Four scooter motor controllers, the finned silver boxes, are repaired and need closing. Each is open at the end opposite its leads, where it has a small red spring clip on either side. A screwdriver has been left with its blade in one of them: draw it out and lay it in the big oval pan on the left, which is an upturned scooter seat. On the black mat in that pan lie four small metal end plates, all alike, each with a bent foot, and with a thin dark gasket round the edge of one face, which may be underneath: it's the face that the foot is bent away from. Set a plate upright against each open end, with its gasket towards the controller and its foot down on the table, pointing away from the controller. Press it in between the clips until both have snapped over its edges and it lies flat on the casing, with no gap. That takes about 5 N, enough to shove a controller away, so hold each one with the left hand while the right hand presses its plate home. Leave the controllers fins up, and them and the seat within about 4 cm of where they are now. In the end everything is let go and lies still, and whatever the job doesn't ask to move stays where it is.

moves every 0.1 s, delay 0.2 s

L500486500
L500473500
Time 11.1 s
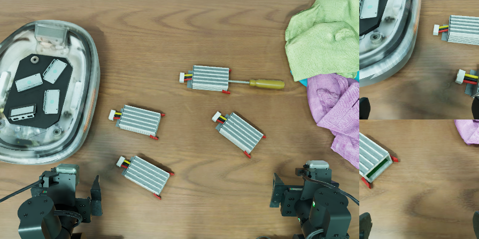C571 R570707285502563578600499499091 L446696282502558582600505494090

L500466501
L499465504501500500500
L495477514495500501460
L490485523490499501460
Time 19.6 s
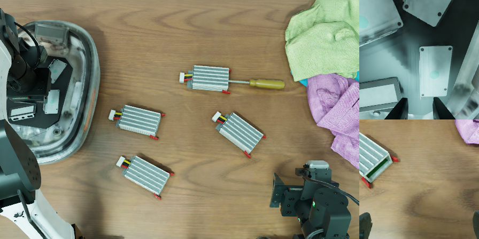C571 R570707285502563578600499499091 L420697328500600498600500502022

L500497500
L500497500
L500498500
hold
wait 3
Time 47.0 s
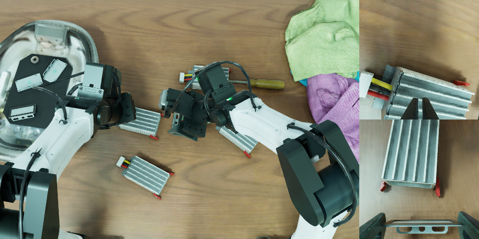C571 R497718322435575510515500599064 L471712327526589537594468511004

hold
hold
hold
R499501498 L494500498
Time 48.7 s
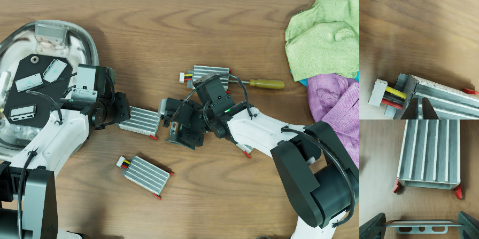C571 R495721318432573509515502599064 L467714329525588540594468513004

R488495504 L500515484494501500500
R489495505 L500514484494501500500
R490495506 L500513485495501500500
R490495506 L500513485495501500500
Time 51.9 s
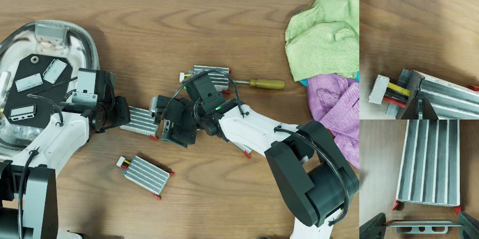C571 R490720318434574509515501599064 L467716327525589539594468513004

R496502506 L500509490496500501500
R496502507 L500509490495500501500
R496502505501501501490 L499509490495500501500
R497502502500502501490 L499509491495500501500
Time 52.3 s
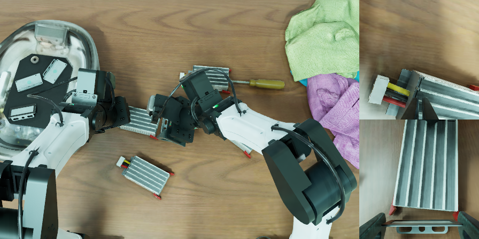C571 R489720319434575509515501599064 L467716327525589539594468513004

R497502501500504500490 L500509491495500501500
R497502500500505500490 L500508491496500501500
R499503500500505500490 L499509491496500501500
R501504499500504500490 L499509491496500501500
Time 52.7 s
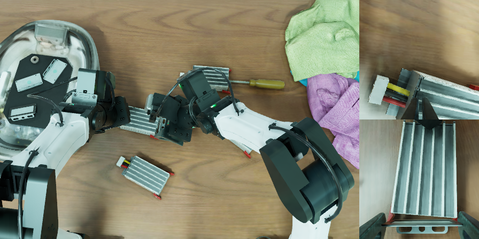C571 R488720320434574510516501599064 L467716327525589539594468513004

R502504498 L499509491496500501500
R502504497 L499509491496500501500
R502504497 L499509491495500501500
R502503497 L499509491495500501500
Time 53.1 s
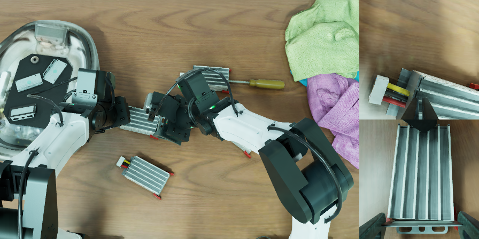C571 R487720321434574512519501598064 L467716327525589539594468513004

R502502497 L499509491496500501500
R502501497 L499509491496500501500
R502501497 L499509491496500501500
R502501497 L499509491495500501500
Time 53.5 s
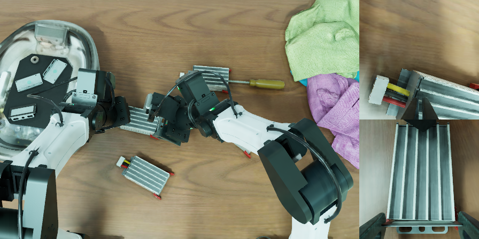C571 R487721321434574513520500598064 L467716327525589539594468513004

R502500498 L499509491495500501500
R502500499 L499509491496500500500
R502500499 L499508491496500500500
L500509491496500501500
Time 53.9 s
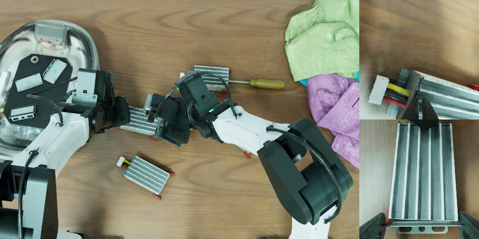C571 R487721320434574513520500598064 L467716327525589539594468513004

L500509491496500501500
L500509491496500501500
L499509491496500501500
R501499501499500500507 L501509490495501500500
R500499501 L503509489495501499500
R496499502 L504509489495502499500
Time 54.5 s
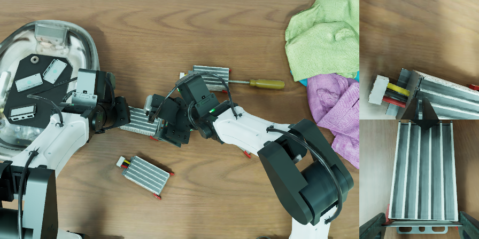C571 R487721320434574513520500598064 L467716327525589539594468512004

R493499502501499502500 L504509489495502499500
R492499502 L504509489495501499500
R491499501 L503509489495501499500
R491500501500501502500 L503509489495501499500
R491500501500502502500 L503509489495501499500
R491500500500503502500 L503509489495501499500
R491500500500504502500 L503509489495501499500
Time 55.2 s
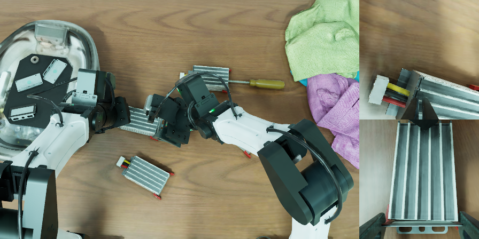C571 R487721320434574513521501598064 L467716327525589539594468512004

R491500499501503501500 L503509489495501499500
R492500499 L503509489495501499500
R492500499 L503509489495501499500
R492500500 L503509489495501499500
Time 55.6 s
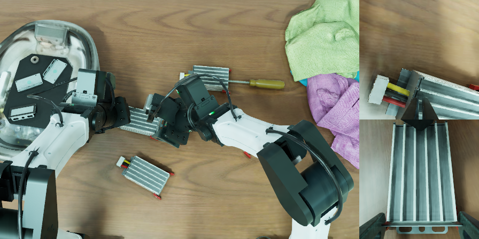C571 R487721320435574516525502597064 L467716327525589539594468512004

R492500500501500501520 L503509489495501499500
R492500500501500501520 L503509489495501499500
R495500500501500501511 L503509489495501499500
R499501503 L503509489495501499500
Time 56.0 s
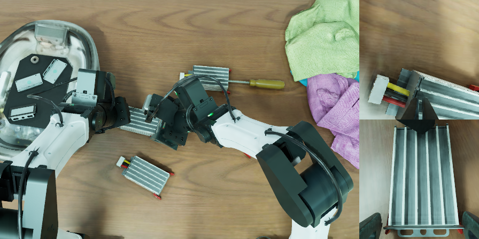C571 R486721320434574516526502597077 L467716327525589539594468512004

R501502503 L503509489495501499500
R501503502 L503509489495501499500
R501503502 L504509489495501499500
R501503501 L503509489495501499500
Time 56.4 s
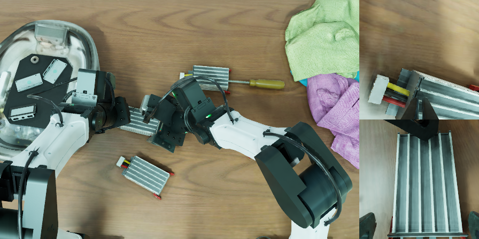C571 R485721320434573517526501597083 L467716327525589539594468512004

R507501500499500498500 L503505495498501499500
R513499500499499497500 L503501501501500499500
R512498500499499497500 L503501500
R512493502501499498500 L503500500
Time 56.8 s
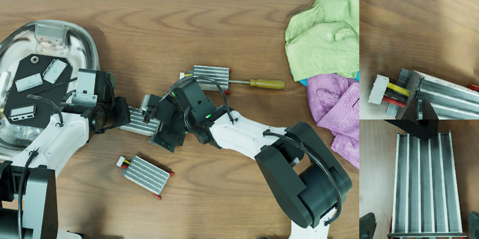C571 R485721319434574516526502597083 L467716327525589539594468512004

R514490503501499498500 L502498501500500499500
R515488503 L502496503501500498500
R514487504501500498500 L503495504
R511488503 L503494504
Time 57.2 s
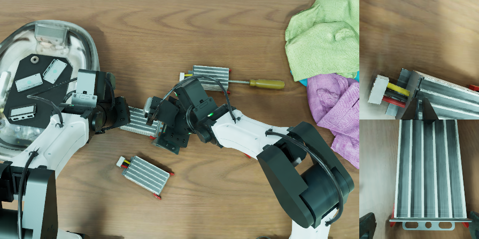C571 R488722318437576514524503597083 L467716327525588539594468512004

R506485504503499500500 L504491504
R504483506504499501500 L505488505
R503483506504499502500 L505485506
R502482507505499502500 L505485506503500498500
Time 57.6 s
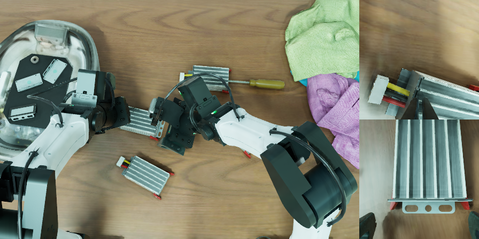C571 R491723317440579511525505597083 L467716327525588539594468512004

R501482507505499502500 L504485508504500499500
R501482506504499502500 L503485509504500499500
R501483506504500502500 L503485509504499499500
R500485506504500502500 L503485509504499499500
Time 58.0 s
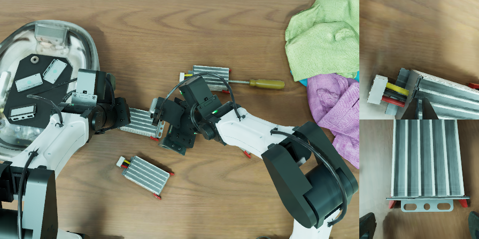C571 R492723317440579511524504597083 L467716326526589538594467513004

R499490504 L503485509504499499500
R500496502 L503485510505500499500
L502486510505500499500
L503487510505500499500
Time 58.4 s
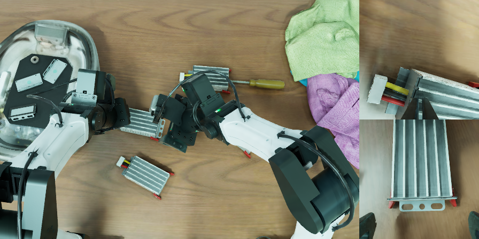C571 R492719318439578514524502597083 L467716326526589537594468513004

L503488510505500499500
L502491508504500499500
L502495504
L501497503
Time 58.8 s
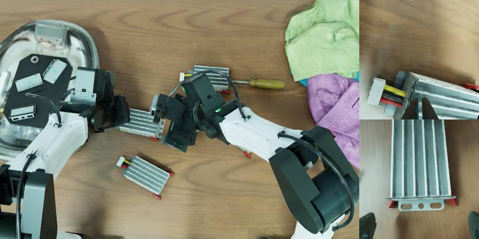C571 R492719319439578514524501597083 L467714327526588539593467513004

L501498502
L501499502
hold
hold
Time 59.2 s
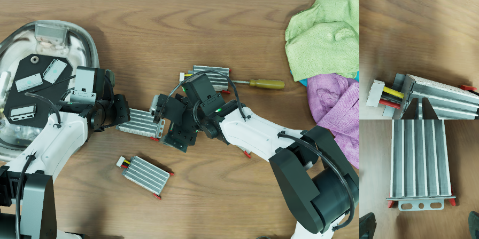C571 R492719319439578514524501597083 L467713328526588540593467513004

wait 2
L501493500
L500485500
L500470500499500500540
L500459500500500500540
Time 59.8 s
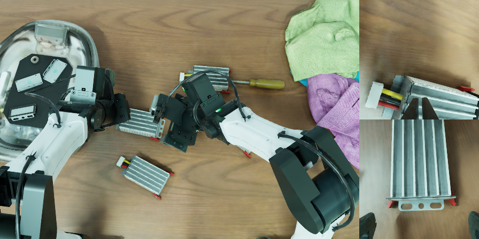C571 R492719319439578514524501597083 L468712328526588540593466512004

L494448501500500502540
L487443500499500503533
L473457500498499506521
L461475500497499509506
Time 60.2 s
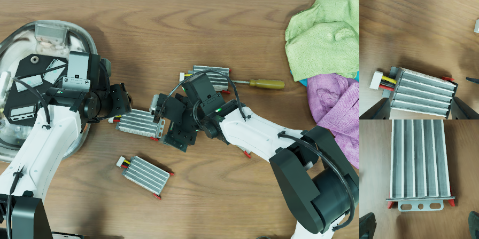C571 R492719319439578514524501597083 L468697327526589538593467513062

L452490497495498511500
L449499496493499512500
L448504496491500512500
L447509495489501512500
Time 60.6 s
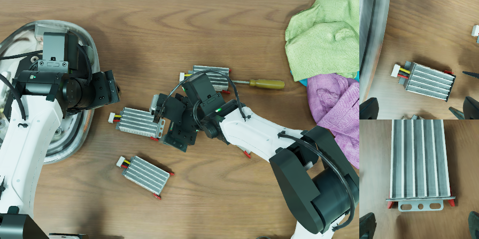C571 R492719319439578514524501597083 L460686327522591536594471515075

L459512496491502510500
L459511496490502509500
L455510494488502509500
L448510494487501509500
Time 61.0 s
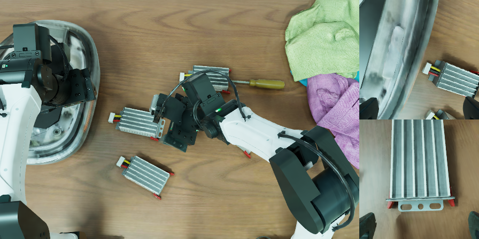C571 R492719319439578514524501597083 L445685326513595530597481518075

L458511494490502508500
L458511493489503507500
L456511491487503506500
L450511492486502506500
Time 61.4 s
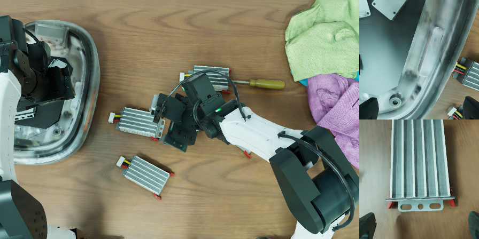C571 R492719319439578514524501597083 L433685325507597522597489520075

L459512492488502505500
L465516493489503504500
L470519492489503503500
L471521491489502502500
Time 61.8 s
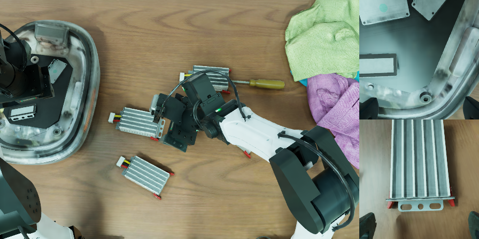C571 R492719319439578514524501597083 L421685325503599514598495520075

L474521490490502502500
L477518491491502502500
L480516491492501501500
L482515491492501501500
